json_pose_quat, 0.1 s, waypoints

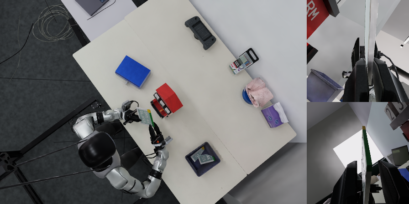R 271 -38 225, 26 86 44, 83 3 -55, 20. L 239 27 181, 43 -64 64, -84 -2 55, 5. Camera 229 -99 1504, 9 12 -99, 80 -60 0
{"right": {"position": [0.271, -0.038, 0.225], "rotation": [0.699, -0.504, -0.160, -0.482], "gripper": 0.020}, "left": {"position": [0.239, 0.027, 0.181], "rotation": [0.698, 0.425, -0.042, 0.574], "gripper": 0.005}}

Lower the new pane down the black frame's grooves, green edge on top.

{"right": {"position": [0.271, -0.034, 0.227], "rotation": [0.698, -0.504, -0.162, -0.483], "gripper": 0.019}, "left": {"rotation": [0.699, 0.423, -0.035, 0.576], "gripper": 0.000}}
